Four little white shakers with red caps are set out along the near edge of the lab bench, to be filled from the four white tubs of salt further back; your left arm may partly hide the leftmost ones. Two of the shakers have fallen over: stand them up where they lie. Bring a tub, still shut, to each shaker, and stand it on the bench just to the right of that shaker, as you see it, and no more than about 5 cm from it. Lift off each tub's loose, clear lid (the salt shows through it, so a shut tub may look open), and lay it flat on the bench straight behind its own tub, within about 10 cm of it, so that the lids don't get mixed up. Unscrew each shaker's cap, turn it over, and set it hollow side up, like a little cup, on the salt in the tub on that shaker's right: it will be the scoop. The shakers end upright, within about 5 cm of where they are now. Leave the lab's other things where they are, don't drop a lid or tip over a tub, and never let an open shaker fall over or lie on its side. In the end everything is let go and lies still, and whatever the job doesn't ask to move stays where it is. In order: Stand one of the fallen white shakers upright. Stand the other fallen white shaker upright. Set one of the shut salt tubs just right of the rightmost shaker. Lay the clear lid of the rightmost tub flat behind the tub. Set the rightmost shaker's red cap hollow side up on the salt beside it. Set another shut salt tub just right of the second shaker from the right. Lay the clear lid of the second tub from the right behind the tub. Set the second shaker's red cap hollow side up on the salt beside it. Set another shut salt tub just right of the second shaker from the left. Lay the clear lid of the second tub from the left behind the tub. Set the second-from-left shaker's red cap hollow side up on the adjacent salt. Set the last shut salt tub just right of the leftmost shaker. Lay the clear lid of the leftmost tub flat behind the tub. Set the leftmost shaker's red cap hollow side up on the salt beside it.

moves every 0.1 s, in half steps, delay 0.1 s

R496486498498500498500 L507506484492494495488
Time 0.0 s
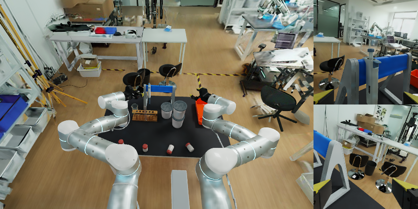C548 R581750509446533577577483561085e656708361 L463752509568534565572483433085e373703368

R492474499494500496500 L512510467481490487488
R482462475485500491487 L533520428464482474493
R471460452477500487487 L540528403452472467500
R464472414469498482493 L560532378445470461500
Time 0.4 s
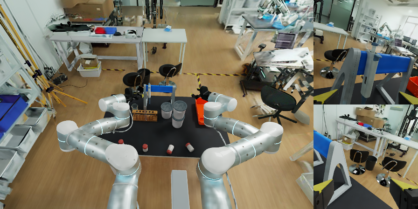C548 R580746506449542575578487561076e654692361 L464755501563538567577461450073e373703366

R467488388463498478500 L564532372443468460500
R472498376463498478500 L570532371445466457500
R474500373463500478500 L570532375447464457500
R476502371463502478500 L578534377449462455500
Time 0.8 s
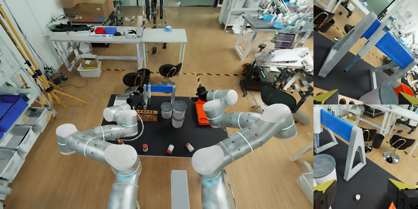C548 R575744485457566561578493563072e639650356 L472763478556548568567426496073e372710365

R478498371462502476500 L581536383449460457500
R480512379462502476500 L587540382451460455500
R487522391464502474500 L587538386453460457500
R490552402464504476500 L585544386453458457500e604666525
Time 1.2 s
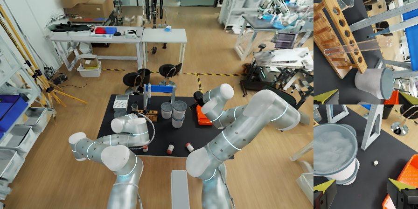C548 R571747460470587540579499562072e610619348 L483771456548556567533417546073e382739368

R495574414464504476500e429478519 L583542389455456459500
R493594416462504476500e488508539 L581548385457454461500
R512596429464506476500 L581550387457452461500
R512592437464506476500 L577556387457450461500
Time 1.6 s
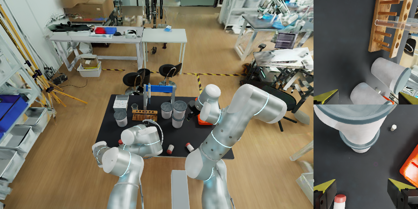C548 R568762441486598515581502558072e594614351 L496779435541563566484434574073e408772369

R504594434464504474500e499528572 L573556389460448462500
R498592436466502474500e501536582 L575564389460446462500
R492592438466500476500 L579568395460444464500
R490592441467502478500 L580574403462444466500
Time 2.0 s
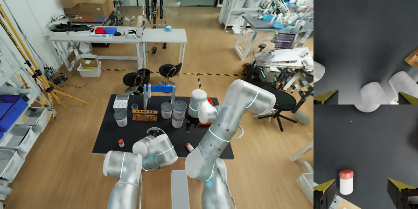C548 R570781425505599489585502553072e593619365 L510787415534569564436468570073e444795355

R490592437467502478500e488560599 L579576411464444468500
R491572452475500484500e499554578 L562566428471458478500
R488552471483498489500 L547552445477472485500e570502403
R493526488492500495500 L522530473490486495500e535500446
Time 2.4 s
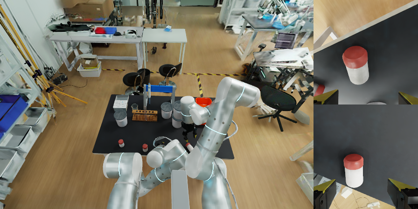C548 R569796413518593469586500550072e591628381 L523798401528575560411497545073e468802332

R496510496e509512511 L507516486494496500500
Re514506501 L498506496
R500500506
R502500502
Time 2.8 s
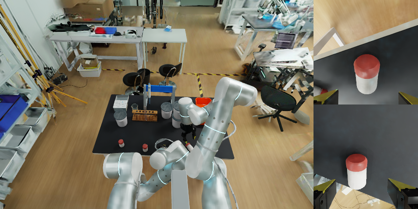C548 R568798412519592467586500551072e591630384 L525800398527577558409500542073e472802326

R502502502
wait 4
R497502492 L500502494
R495506482500498500500 L499502490
R496526470e535524512 L502518496
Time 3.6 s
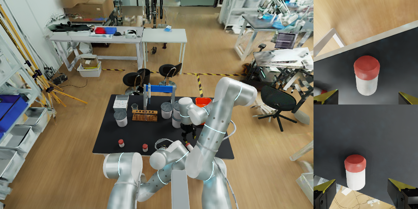C548 R568799412520592467586500551072e591631385 L525801397526577558409500542073e472802326

R500546464e546542525 L506534506
R502560468 L509550517
R512566475 L512558529
R515554477e530548532 L510550527
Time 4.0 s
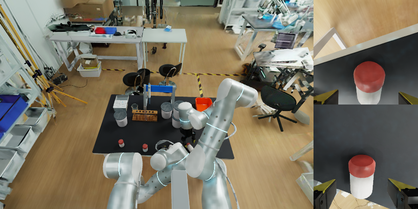C548 R568808407519593468586500551072e597637389 L527808400527577558409501542073e468802324

R513540479e543544517 L505536520
R504522494 L505520512
R506512498 L501510508
R502504500500498500460e524512496 L500504504500500500460
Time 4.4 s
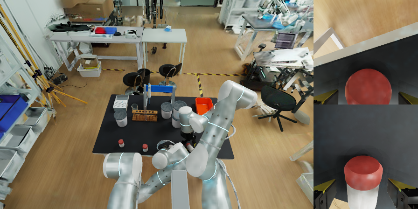C548 R569814404520592467586500551072e601644393 L528814403526577558409500542073e467802324

R500502500500498500460e526510494 L500500504502500498460
R498498504500500500467 L502500502502500498467
R504498504500502500484 L500500500500500500485
R502498504502500500485 L500498500500500500486
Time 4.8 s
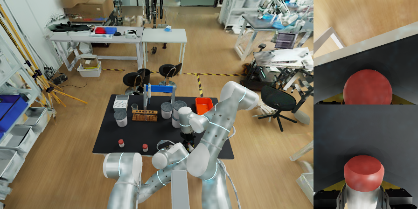C548 R569815404520592467585500552041e604646393 L528814403527577558409500542040e466802323

R502500502502500500485 L500498500500500500486
R498498498
R498496498 L500496502
R498484498 L500482502
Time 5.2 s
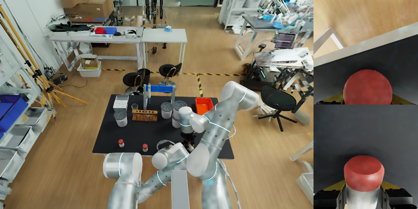C548 R570815404520592467585500552041e605645392 L528814403527577558409500542040e467802324

R498470498e538492470 L502468502
R498466500e544490463 L504462504
R492466506 L502464502e527498508
R498480504 L502478502e518498501
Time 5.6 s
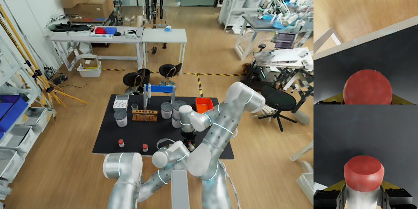C548 R570810404520592467585500552041e609644388 L528809403526577558409500542040e470802326

R498492500 L500490502
hold
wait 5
R500498500495492510490 L500500500504516508490
R498498500489482519490 L500498500507530514490
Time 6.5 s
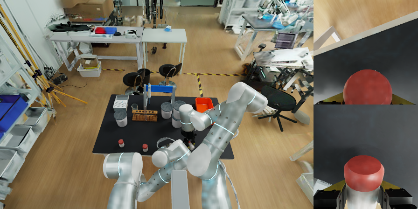C548 R569808404519592467584502554040e612643385 L528807403527577558410499544040e470802327

R502498504484470537490 L498494502516554527490
R504498504477458554490 L498488504524576537490
R512498505478458562490 L496484506531588540490
R515500509482458567490 L499478508535592540490
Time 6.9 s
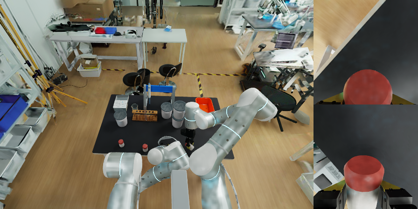C548 R567807402501590456557535574040e626651379 L528808402535578552441475577040e457801339

R513502509488460571490 L499476508538594538490e395454617
R513504511492462571490 L501478508540594536490e395438617
R513506509499464574490e569592454 L500480506542592531490
R511508513503466576490 L498480506546594531490
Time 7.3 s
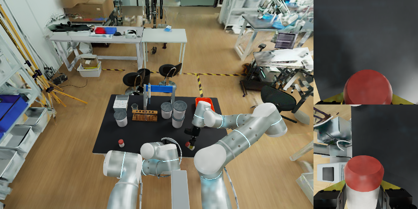C548 R567806402473578443500559581040e645669369 L527807403547577544512445583040e435791362

R512510507507470576490 L496484502548594531490
R511512511513474579490 L498488502550592529490e413368612
R513512509517478579490 L498494500554590527490e424362591
R511514511519482577490 L498500500556590525490
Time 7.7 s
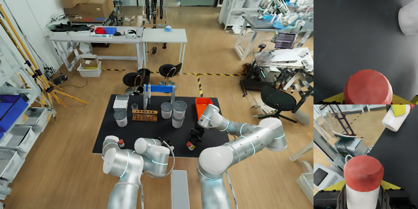C548 R567806402447557437446535577040e655690361 L527805403558574535567432530040e414767384

R511520511516490559490 L494506498558588522490
R511526511511496541490 L492506501559588520490
R508526507505500522490 L490512503559584518490
R504528506500502506490 L491512509563582516490
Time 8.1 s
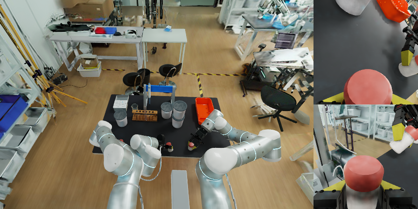C548 R568809403434540437431501573040e658708355 L527805401568569524570447452040e401739395

R504518502e497504510 L489514511565578512490
R502510502e497498510 L487518511565574510490
R500506502 L483526513551556507490
L481534515536538506490
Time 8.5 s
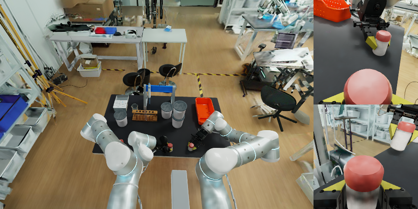C548 R568811403433538437432500573040e658711356 L528806400576564513528486405040e395722396

L485532515522520505490
L487532513506504504490
L494522502
L496514500
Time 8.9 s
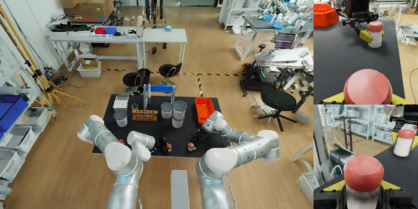C548 R568812403433539437432500573040e658710356 L526810402576564511515500401040e392722393

R500500500500500500526 L498508500500500500527
R500500500500500500526 L498506500500500500527
R500500500500500500517 L496506500500500500518
L496506500
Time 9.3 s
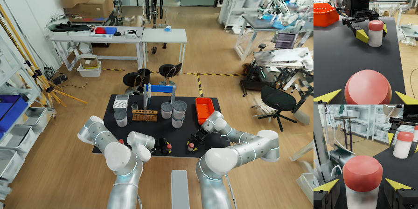C548 R568812403433539437432500573064e658711356 L526811402576563512515500401065e391723392

L496506500
L498504500
hold
R502498502 L498498498
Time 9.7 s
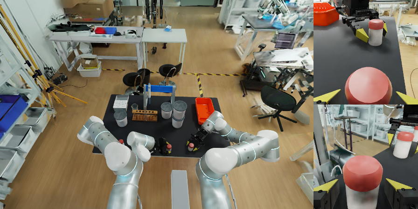C548 R568812403433539437432500573065e658710357 L526812402576564512515500401065e391723392

R504496504 L496494498
R515484515 L484478497
R526472524 L476462496
R534466536 L468450496
R536464536 L468444496
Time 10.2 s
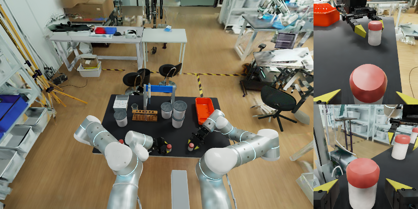C548 R572808406433538437432500573065e657708357 L521808402576564511515500401065e387718389

R526474526 L478456497
R515486517 L490470501
R504494506 L498484500
L500492500
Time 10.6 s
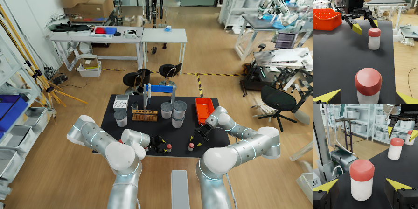C548 R576804410433539437432500573065e657705359 L517802401576564511515500401065e382710384

L502496500
L502496500
L502496500
L502496500
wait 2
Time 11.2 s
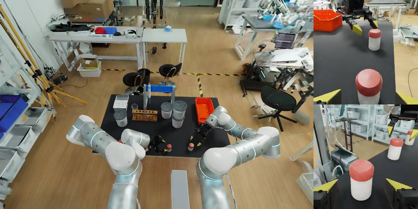C548 R576804410433539437432500573065e657705359 L517801401576564512515500401065e382709384

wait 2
L500484502
R500498500 L500470504
R500476502500502498500 L506446526500502504511
R498456506502504498500 L509428546498504506511e521386521
R497422520505510492511 L521418573502508506506
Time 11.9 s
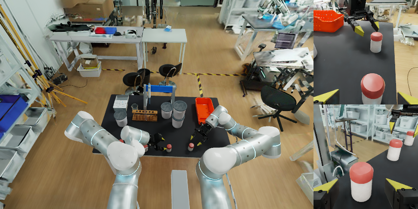C548 R576801411433539437432501574065e657702358 L516795404574566510515498401073e384699385

R494398532507518484511 L520420599506508508500
R493382547511524479506 L519420611506506508500
R489380551513526477500 L519418615506506508500
R488386559513528477500 L517420617507506510500e546396495
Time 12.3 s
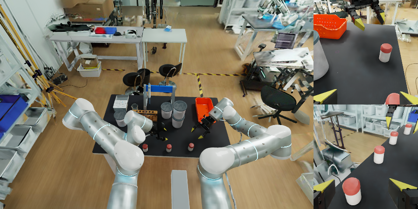C548 R576782419430551450445507583075e658688350 L519781419570571504508498400076e391674386

R484392565513528477500e486412465 L518418619507506510500e548406495
R481416581513528477500e481428489 L519418615507506510500
R480436595511530477500 L516418619507506510500
R477452606511530481500 L515420617505506510500
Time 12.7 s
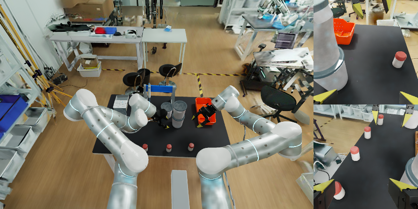C548 R574764436432567471468509594075e656672345 L522768438565576500502498400076e400656386

R475460612511530481500 L514418621506506508500
R475450604511530481500 L513416617506506508500
R476438596513530483500 L513416613505504510500
R480434569511526487500 L512426595504502508500
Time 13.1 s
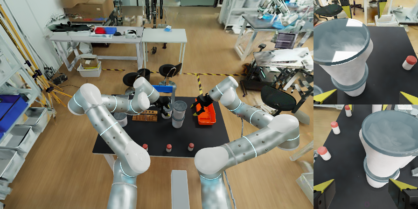C548 R571754459437578492493505600075e651664350 L524754457559581496496498400076e408646386

R481440545507520490500e472450504 L513438579504502504500
R487466521504508494500e482466501 L507468546
R494488502 L504486524
L500500504
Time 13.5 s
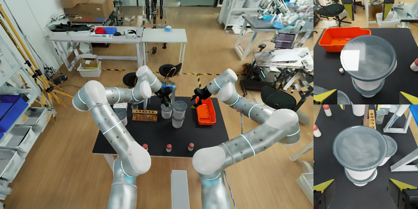C548 R569745467442582503505500600075e647657352 L526745469556583497495500400076e414642388

L502502502
hold
hold
hold
